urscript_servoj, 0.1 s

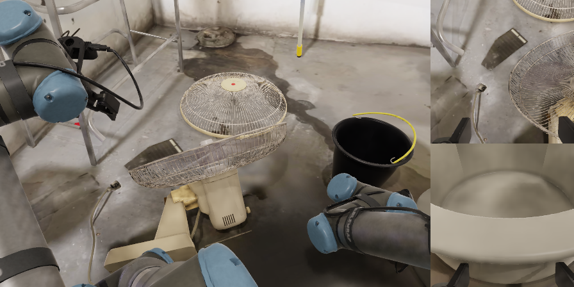R joints -60 -85 -143 -74 48 134, 329 -479 86, -3 -80 -60, -100 3 0, 88. L joints -46 -54 -110 -86 73 41, 374 362 420, 46 -1 -89, -2 -100 0, 88. Camera -200 -2 863, 75 10 -66, 12 -99 -2
servoj([-1.0535, -1.4836, -2.4996, -1.2920, 0.8308, 2.3310]) # right
rq_move(0) # right
servoj([-0.8098, -0.9471, -1.9163, -1.4989, 1.2663, 0.7201]) # left
rq_move(0) # left

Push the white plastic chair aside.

servoj([-1.0309, -1.4826, -2.5028, -1.2840, 0.8266, 2.3222]) # right
